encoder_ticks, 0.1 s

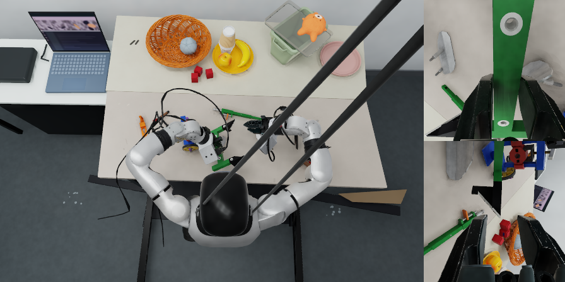R joints -76 -73 61 24 10 -67 41, 300 -93 176, 23 79 -57, 19 54 82, 29. L joints -112 61 -104 -6 -21 -28 -48, 240 12 118, -8 -52 -85, -29 83 -48, 20. Camera -37 39 1046, 31 0 -95, 1 -100 1
1185,1219,2739,2320,2156,1284,2514,29,771,2739,869,1975,1808,1724,1502,20

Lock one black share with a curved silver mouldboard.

1203,1151,2778,2360,2282,1216,2557,33,771,2739,869,1975,1808,1724,1502,0
